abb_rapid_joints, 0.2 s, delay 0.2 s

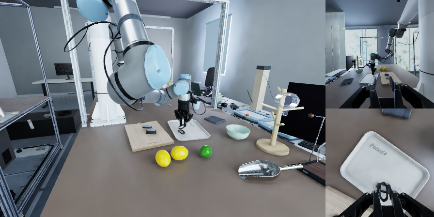R joints 45 -80 98 -71 119 27, 465 -399 54, 2 2 -100, 48 -88 -1, 30. L joints -34 -108 -80 -224 -113 -24, 349 178 279, -1 -100 0, -100 1 0, 46. Camera 49 -1247 464, 29 91 -31, 95 -31 0
T_ROB_R: MoveAbsJ [44.6,-79.8,98.1,-71.0,119.1,27.1], vmax, fine, tool0;
T_ROB_R: g_MoveTo 30.5;
T_ROB_L: MoveAbsJ [-34.3,-107.9,-79.7,-223.6,-112.7,-24.3], vmax, fine, tool0;
T_ROB_L: g_MoveTo 45.5;

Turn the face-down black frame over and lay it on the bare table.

T_ROB_R: MoveAbsJ [41.3,-76.4,95.1,-51.7,117.1,25.5], vmax, fine, tool0;
T_ROB_R: g_MoveTo 0.0;
T_ROB_L: g_MoveTo 46.3;
